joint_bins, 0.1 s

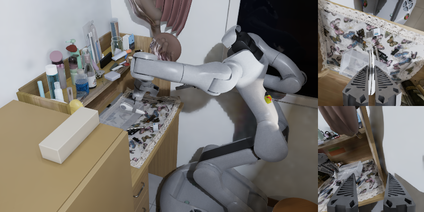R joints -127 18 9 -164 14 -24 15, 327 -264 174, 91 0 -41, -12 -96 -27, 118. L joints -57 30 120 -114 7 14 -59, 519 20 132, 32 -4 -95, -28 95 -14, 21. Camera -124 1236 1090, 31 -77 -56, -93 -37 0

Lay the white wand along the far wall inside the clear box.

128 128 128 128 128 128 128 252 131 129 125 127 124 142 130 33
